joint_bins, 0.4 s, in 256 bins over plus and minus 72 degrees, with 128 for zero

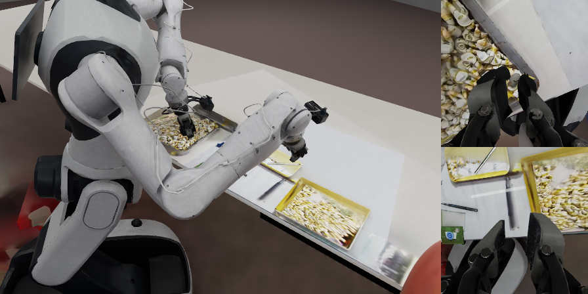R joints -46 -61 65 -94 -35 4 84, 506 -139 211, 34 46 -82, 48 -83 -27, 24. L joints -2 -37 47 -132 -69 54 33, 227 231 67, 24 6 -97, 18 -98 -2, 8. Camera 133 -999 858, 14 81 -57, 99 -17 0

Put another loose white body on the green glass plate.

128 128 128 128 128 128 128 50 108 108 147 132 160 108 96 0
